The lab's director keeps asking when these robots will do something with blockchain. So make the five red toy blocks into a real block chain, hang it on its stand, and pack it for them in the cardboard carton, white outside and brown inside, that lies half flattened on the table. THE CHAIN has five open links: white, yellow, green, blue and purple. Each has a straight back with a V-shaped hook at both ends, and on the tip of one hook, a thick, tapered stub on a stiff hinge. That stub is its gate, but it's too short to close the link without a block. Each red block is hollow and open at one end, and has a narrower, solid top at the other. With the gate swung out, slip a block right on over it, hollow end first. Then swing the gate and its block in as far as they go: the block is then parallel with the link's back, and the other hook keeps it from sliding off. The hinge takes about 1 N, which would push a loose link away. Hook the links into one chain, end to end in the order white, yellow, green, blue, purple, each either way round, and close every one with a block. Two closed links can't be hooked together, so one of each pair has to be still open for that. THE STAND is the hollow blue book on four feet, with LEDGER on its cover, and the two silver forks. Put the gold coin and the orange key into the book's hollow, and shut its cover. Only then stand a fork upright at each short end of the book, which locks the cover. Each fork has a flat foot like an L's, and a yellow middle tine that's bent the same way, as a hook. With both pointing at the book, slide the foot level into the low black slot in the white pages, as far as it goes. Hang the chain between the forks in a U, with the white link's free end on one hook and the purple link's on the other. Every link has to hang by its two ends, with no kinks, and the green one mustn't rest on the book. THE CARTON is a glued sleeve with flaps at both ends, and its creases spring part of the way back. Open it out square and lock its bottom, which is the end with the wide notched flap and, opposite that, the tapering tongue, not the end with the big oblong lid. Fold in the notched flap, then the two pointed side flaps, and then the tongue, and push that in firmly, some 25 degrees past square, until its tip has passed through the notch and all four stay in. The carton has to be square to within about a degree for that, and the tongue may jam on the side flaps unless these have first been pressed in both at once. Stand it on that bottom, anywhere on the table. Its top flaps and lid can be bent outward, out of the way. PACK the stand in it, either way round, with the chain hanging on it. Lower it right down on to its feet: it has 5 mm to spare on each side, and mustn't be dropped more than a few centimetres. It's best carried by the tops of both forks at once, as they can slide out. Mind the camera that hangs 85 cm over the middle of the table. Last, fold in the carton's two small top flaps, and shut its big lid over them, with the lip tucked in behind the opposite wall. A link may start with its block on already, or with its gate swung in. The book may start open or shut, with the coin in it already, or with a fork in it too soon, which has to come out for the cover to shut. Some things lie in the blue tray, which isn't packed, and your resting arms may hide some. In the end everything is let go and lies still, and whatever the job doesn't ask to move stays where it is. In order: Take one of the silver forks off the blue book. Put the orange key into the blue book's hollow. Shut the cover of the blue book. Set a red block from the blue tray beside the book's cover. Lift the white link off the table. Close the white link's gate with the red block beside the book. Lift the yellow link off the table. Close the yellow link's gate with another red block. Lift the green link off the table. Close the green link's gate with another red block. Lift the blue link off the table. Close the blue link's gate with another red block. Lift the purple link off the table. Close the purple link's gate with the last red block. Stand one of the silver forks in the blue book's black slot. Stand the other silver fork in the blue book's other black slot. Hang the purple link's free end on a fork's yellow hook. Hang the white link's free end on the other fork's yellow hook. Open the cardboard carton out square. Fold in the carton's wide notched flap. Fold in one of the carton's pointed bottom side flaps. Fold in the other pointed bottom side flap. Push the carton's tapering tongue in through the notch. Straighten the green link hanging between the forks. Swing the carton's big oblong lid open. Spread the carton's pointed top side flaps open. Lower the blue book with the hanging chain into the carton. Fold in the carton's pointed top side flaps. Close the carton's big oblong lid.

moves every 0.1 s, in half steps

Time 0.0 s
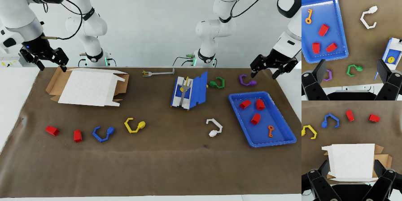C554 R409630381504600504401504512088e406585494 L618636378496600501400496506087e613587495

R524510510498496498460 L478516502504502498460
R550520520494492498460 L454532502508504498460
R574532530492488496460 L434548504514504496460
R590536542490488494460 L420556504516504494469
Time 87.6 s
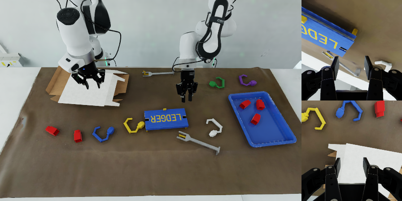C554 R437664389499600500400499491049e411583505 L555698392502575434584535542047e603585510

L588498484518460534500
L590498486518460532500
L590500486518460532500
L588502490518460530500
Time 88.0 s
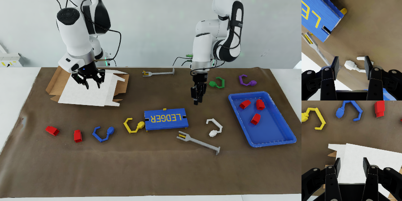C554 R437664389499600500400499491049e411583505 L570698388502581441565543562047e606585511

L582504492518460528500
L578504494520460526500
L578506494520460526500
L580508496522460524500
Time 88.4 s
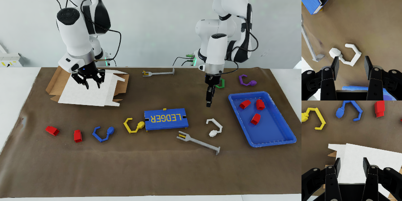C554 R437664389499600500400499491049e411583505 L584697385501586448542547578047e610584512

L580510496524458522500
L580510496526458520500
L578508492526458520500
L576506486526458518500
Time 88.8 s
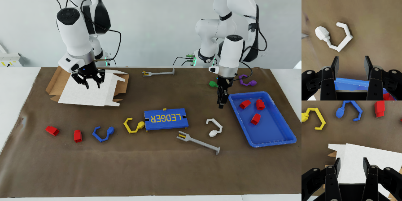C554 R437664389499600500400499491049e411583505 L599698384501590457517542589047e613584512

L574506482526458518500
L574508480526456518500
L574512476528456518500
L576518472528454516500
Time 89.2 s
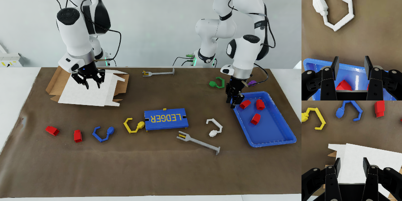C554 R437664389499600500400499491049e411583505 L612696384500594466492534594047e615585511

L580522466528452514500
L582526462528450512500
L584530460530448512500
L584530460530446510500
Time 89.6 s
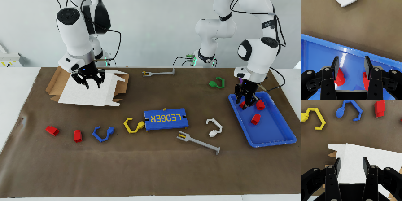C554 R437664389499600500400499491049e411583505 L626696382500597476467523592047e616585506

L586530460530446510500
L584528460530446508500
L580528460528450506500
L558526464524462504500
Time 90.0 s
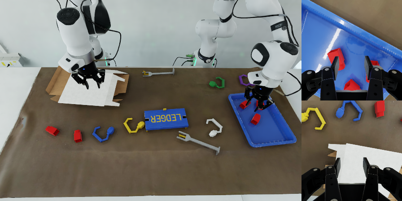C554 R437664389499600500400499491049e411583505 L639696379501599486445512582047e616586497

L546528468522468504500
L538528472520470504500
L536526474518472502500
L534526476518474502500
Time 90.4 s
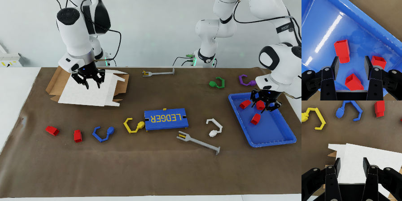C554 R437664389499600500400499491049e411583505 L646696377501600491434507575047e617588492

L520524478516482502500
L516526480514484502500
L512526480514486502500
L514526482514486502500
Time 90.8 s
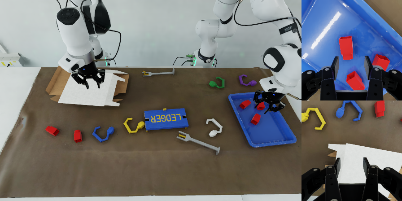C554 R437664389499600500400499491049e411583505 L649696376500600494429505570047e617589489

L516526482514486502500
L518526482514484502500
L514526482514486500500
L508526484512490500500
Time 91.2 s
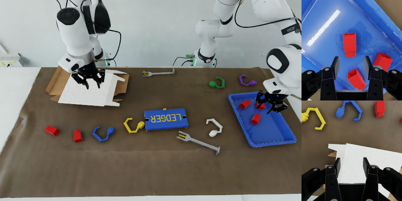C554 R437664389499600500400499491049e411583505 L652696376500600496426503567047e617589487

L502526484512492500500
L498526486510494500500
L498524488510494500500
L496524488510496500500
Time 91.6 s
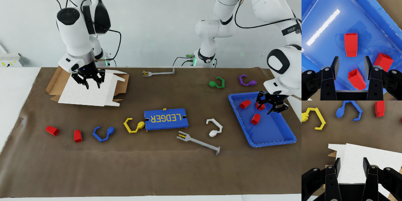C554 R437664389500600500400499491049e411583505 L652696376500600496425503566047e617590486

L496524488510496500500
L496524488510496500500
L496526488510496500500
L496526488510496500500
L496526488510496500500
L496526488510496500500
L496526488510496500500
L498524488508496500500
L496520488506498500500
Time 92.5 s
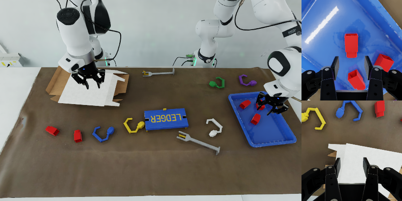C554 R437664389500600500400499491049e411583505 L652698375500600499424501565047e617591483

L496514492
L494508498
L494502500
L494502502
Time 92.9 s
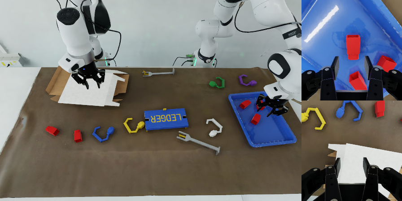C554 R437664389500600500400499491049e411583505 L653699374500600499424501565047e617592481

L494502502
L494502504
L494502504
L494502504
L494502504
L494502504
L494502502
L494502502
hold
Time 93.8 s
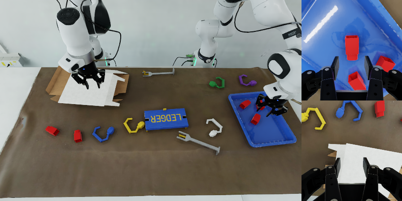C554 R437664389500600500400499491049e411583505 L652699374500600500424500565047e617592481

hold
hold
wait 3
L500516502
L500532502500498500500
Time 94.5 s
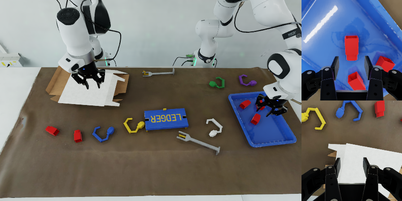C554 R437664389500600500400499491049e411583505 L652700374500600500424500565047e617592481

L500552502
L502564500500496500500
L504554496
L504550494
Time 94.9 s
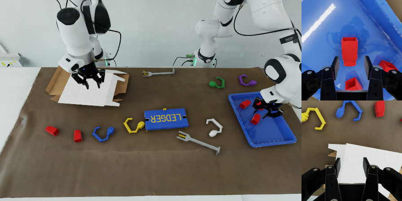C554 R437664389500600500400499491049e411583505 L651707375499600502423498563047e617593478

L504542494
L504538496
L504528496
L502524498
